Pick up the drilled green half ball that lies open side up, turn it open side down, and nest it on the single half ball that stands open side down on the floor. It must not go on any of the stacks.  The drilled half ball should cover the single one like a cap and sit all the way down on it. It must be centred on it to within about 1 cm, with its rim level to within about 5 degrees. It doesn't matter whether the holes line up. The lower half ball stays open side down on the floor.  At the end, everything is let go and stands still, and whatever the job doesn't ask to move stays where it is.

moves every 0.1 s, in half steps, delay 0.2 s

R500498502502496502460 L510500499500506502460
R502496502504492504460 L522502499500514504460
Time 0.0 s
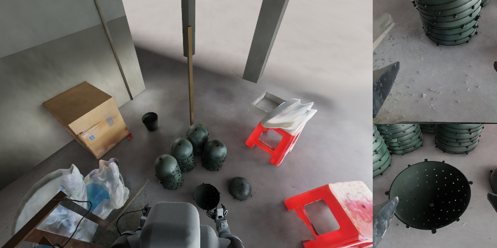C549 R542825335490557582599501511102e565752189 L432827336512558581598505482102e404751194

R508496506504488508460 L548504499498524506460
R510494505507484510460 L566506498498532506473
R512496505504490504460 L548504499498522504485
R512498505502492504460 L546506499498516504494
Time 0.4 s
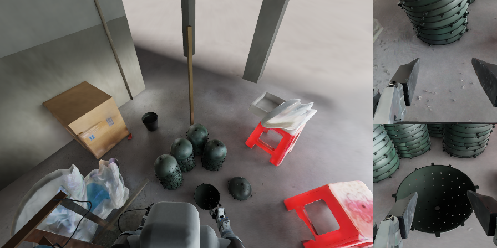C549 R542823336479552583598507520050e569751191 L441828335522559577594508467051e399751196

R506492508504488508466 L564506498500520504500
R515492511506488506480 L578506498500524504500
R512498507504492502494 L546508497498516504500
R510496507504492502500 L548506497498516504500
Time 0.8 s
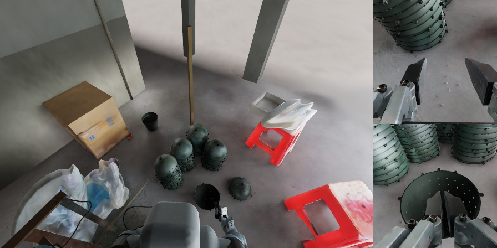C549 R543821338471549582595510528000e575750193 L452829335531561574588511454046e395754201

R508490508504490506500 L562508497498520506500
R513490511506488506500 L576508498498524504500
R510496507504494504500 L546506499500514502500
R510498507502494504500 L546506499500514502500
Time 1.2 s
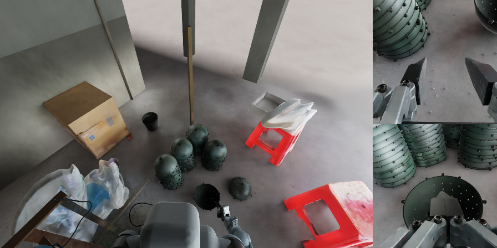C549 R544819339463544582593513536000e579750195 L464830334538563568581514442046e393758207

R506492508504488508500 L562512497498520504500
R515490511506488506500 L574510500498524506500
R512498507504494502500 L546506499500516504500
R510496507504494504500 L548506499500516502500
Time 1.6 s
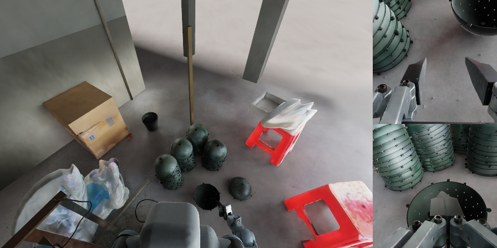C549 R546818341455540580589516542000e583750198 L475832334544564562572515432046e392763214

R507490510504488508500 L562514497498520506500
R513490511504488506500 L574512500500522506500
R513496509504494502500 L548506501500514502500
R510496507504494504500 L546512499498516502500
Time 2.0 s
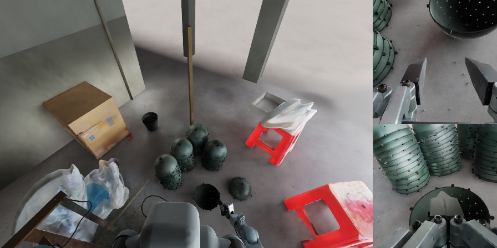C549 R547816342448535578585518549000e587751202 L487833334550566556562518424046e393769223

R508492508504488508500 L560516497498520506500
R513492511506488506500 L572516500500524506500e529536550
R513496509504494502500 L548510499500516502500e526524527
R508496508502492504500 L542514502498514504500
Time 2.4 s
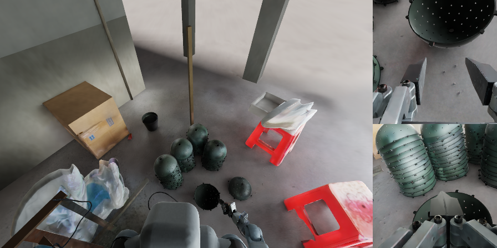C549 R548814343441530575581519556000e590752206 L499836333556568548550519416046e395774232

R507492510504488508500 L558518499498520506500
R513492513506488506500 L572518502500522506500
R508498508504494504500 L544514502500514504500e532520526
R508496508502494504500 L544518500498514504500e534518526
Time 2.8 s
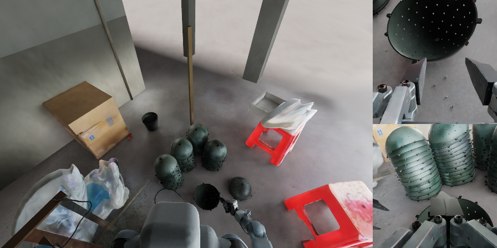C549 R549812345434525571575521563000e593753211 L510838334559570541539520410046e400780240

R506492508504490506500 L554526499498518504500
R511490511506490506500 L558528503500522504500
R508496508502492504500 L540522502500516504500
R506498506502492504500 L530522502498514506500e526510531
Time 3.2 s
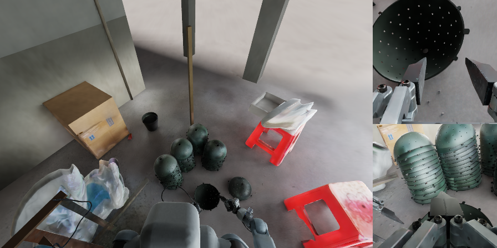C549 R550810346429520567570521568000e595755215 L520842333562572532527520406046e406783248

R506496506504492506500 L528522500498516504500e524510529
R506500508504494506500 L524520503500514502500
R506500506502494504500 L516520503500512504500
R504500504 L516516501500510504500
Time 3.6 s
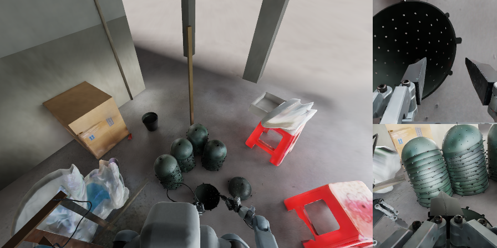C549 R551809347424516564565522572000e596757220 L526846334563573526516520403046e410785255

R504498504502496502500 L514512503500508502500
L508508500
R504500504 L504510500500506502500
R502500502502496502500 L506512500500508502500
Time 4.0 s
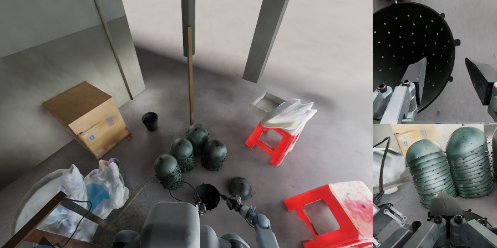C549 R551809348422514562563522574000e596758223 L528848334563574522511520403046e412786260

R502498502502494504500 L506514502500510502500
R504500506 L506512502498508502500
R504500504 L502508502
hold
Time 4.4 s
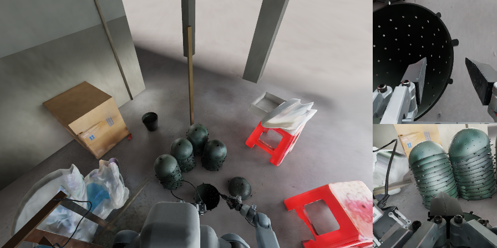C549 R552808348421512560561523576000e596759224 L529851334563575518505520402046e412786263

hold
hold
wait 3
L508516496500500500483
L514530495500500500483
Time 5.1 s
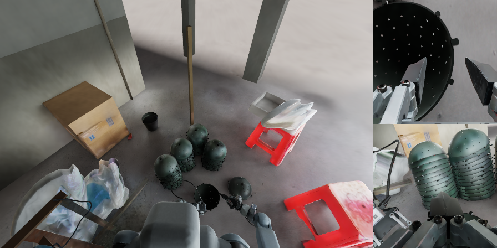C549 R552808348421512560561523576000e597759225 L530851334563576518504519402046e413786264

L514534491500500502489
L506522494
L506516496
L504518500
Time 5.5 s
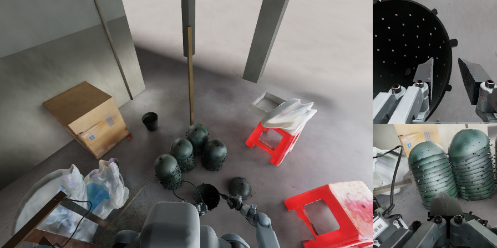C549 R552808348421512560561523576000e597759225 L532856333563576518504520402029e415786264

L504520500
L504516500
L504514500
L504514502e497498512
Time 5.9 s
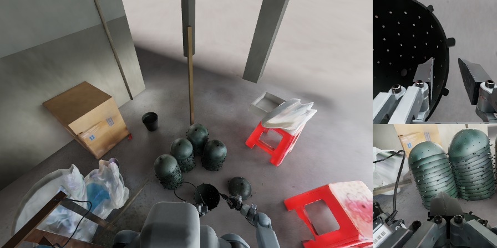C549 R552808348421512560561523576000e597759225 L533859333563576518504519402029e416787264

L504514502e497498514
L500510502502500500471
L498506502500500500471
L498502500500500500483
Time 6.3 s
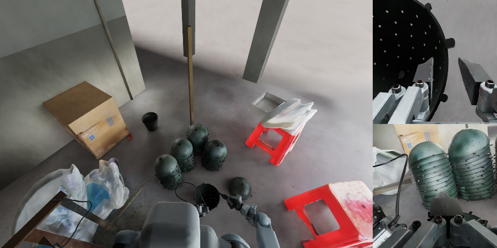C549 R552808348421512560561523576000e597759225 L534861333563575518504520402018e417787266

hold
L498502500
L498502500
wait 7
L498498500
L498492500
L498472500494498494496
L502454500487498489496
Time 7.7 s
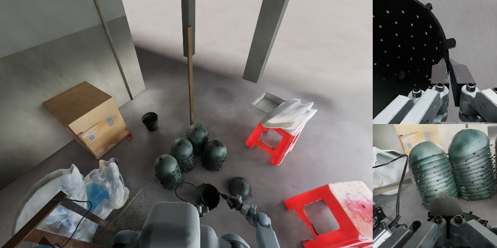C549 R552808348421512560561523576000e597759225 L534861333563575518504520402005e416786266

L505436510483496479496
L507428514480494471496
L499428520478492471496e478494507
L497430516476494471496e479494511
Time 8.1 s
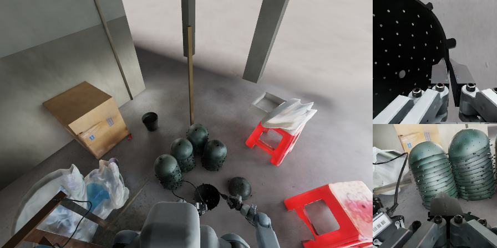C549 R552808348421512560561523576000e597759225 L534851333572568510509506401005e414786266

L493428524478496471496
L491426527478494471496
L487432527478494471496
L487434525476494471496
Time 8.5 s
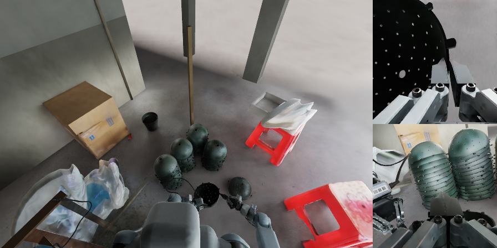C549 R552808348421512560561523576000e597759225 L533838335585553502512484402005e411785266

L485438525476494471496e491496511
L485438527476494471496e489496513
L483440527476494473496
L483436527476494473496
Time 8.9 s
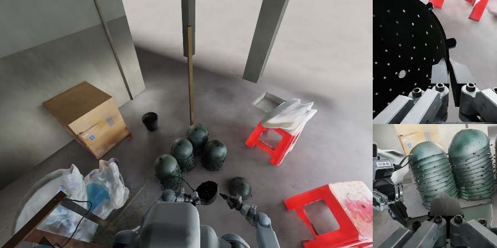C549 R552808348421512560561523576000e597759225 L530825339594533497510464407005e410785267

L485436525476494471496
L485438525476494471496
L483442525476494471496e498498506
L483442523474494471496e496498506
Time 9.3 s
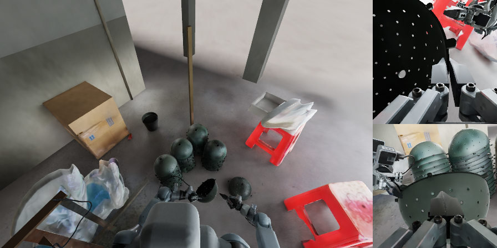C549 R552808348421512560561523576000e597759225 L526813344599513497505446416005e410785268

L483446521476494473496
L485442521476494471496
L485446519474494469496
L485450519474494469496e496498504
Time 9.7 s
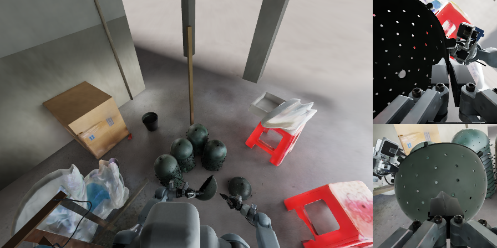C549 R552808348421512560561523576000e597759225 L523801348600492502496431428005e411785268

L485458517476496471496e490496507
L487472513479498475496
L493476510483498479496
L494484508489498487496e490498507
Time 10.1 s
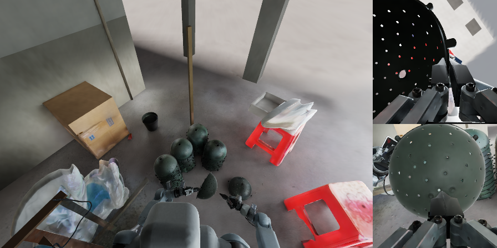C549 R552808348421512560561523576000e597759225 L519793352596473509483421441005e411785267

L496488504496498492496e482494509
L502496498
L506492498
L504490500
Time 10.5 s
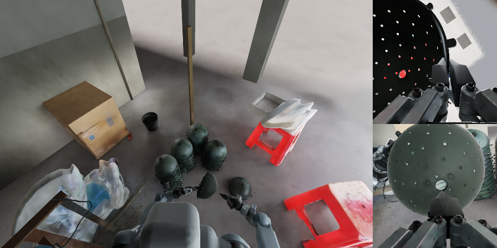C549 R552808348421512560561523576000e597759225 L518792353594468512479419445005e411785268

L504490500
L504490500
L502490500
L502492500
L502496500
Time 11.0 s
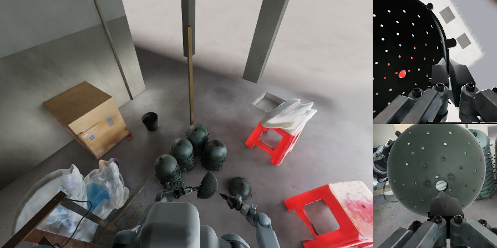C549 R552808348421512560561523576000e597759225 L518791353594467512479419445005e411785268

L500498500
hold
hold
hold
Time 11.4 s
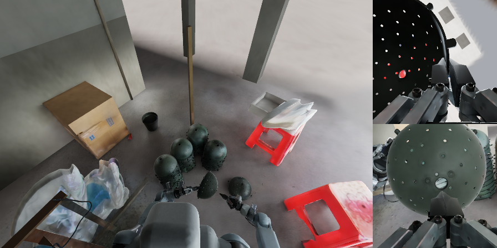C549 R552808348421512560561523576000e597759225 L518791352594467511478420444005e411785268

R490500507
R483498515
R477494517
R477494517502498502500
R483496511
R486500509
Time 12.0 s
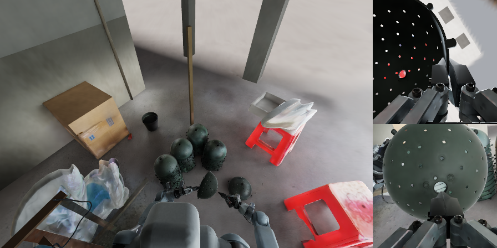C549 R549808351420511559560523576000e596760226 L518791352594467511478420444005e411785268

R488504509
R484502509
R488500507
R488500507
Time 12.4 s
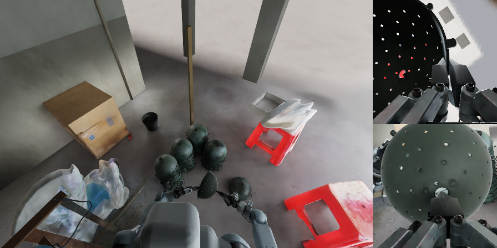C549 R546808353420511559560523577000e595762228 L518791352594467511478420444005e411785268

R486500509
R486500509
R490498505502500500516
R494498500502500500516
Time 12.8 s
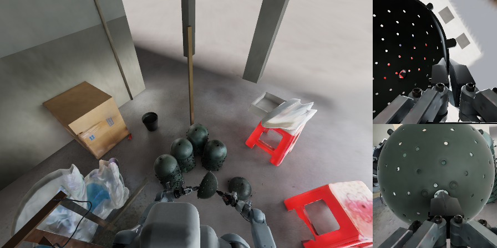C549 R544808355420511559560523577000e595763229 L518791352594467511478420444005e411785268

R496498500500500500514
R498498500500500500509
R498498500500500500509
R498498498502500500509
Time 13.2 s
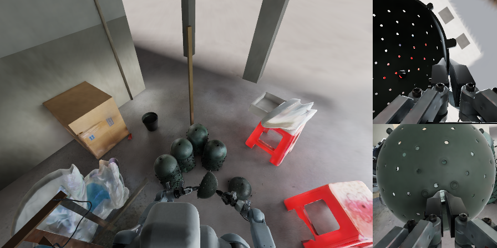C549 R544808355420511559560523577007e595763229 L518791353594467511478420444005e411785268

R498498498502500500509
R498498500500500500509
R498498500500500500509
R498498500500500500509
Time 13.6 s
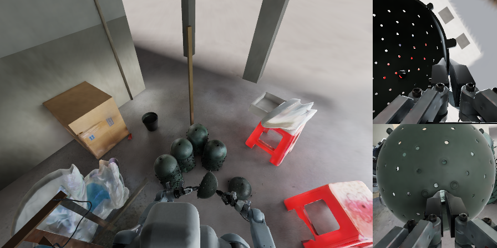C549 R544808355421511560560522576007e594763229 L518791353594467511478420444005e411785268

R498498500500500500509
R498500500500500500509 L502500500498500500528
R498500500500500500509 L502500500498500500528
R500500500500500500509 L500500500500500500522
R502502500500500500509 L498500500500500500506
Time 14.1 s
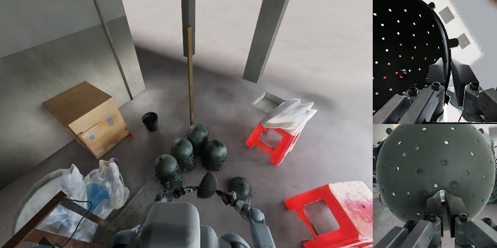C549 R544808355420511560560522577007e594763229 L519791353594467511479420445027e411785268

R502502500500500500509
R502502502500500500509
R502502502500500500509
R508500498500500500509 L486502507496490498508
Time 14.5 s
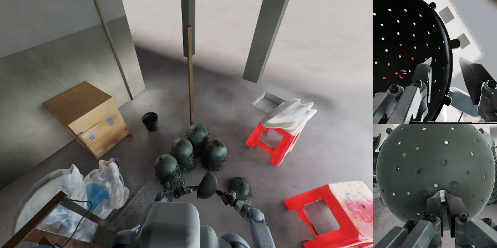C549 R544808355420511559560522577007e594763229 L519791353594467511478420445032e411785267

R514498493498500498509 L473504512494482498508
R534490492493494488509 L469504522492476496506
R546482493491486480509 L470496536492472496500e490498465
R562480503491484474509 L484490535494476496500e493498474
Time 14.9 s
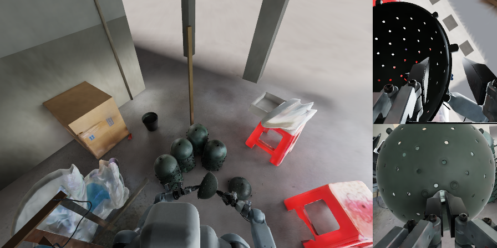C549 R546808353420515557559523577007e598760230 L514792355591467523483417446040e411785262

R568486504488484473509 L497490526496482498500
R550488507493490480509 L503492518496486498500
R553496513493490480509 L498494508498494498500
R563504511491486474509 L498496502e486496507
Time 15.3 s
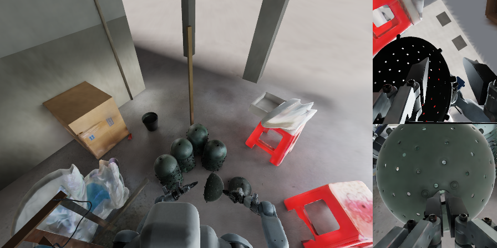C549 R558805354418532548555518582007e608750235 L513790362586467538490415448040e410785257

R559498517495492478509 Le483496511
R555502519493492478509
R561512519488488473509
R553500523495492480509
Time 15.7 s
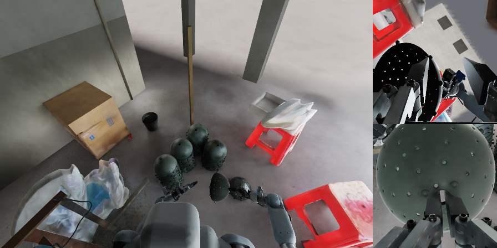C549 R569806355421548538550516585007e614744242 L512790362586466538490415448040e409785257

R549504525495494478509e520468543
R557518525490490470509e521466553 Le483494511
R545504524495494480509 Le481494511
R541506526497496480509
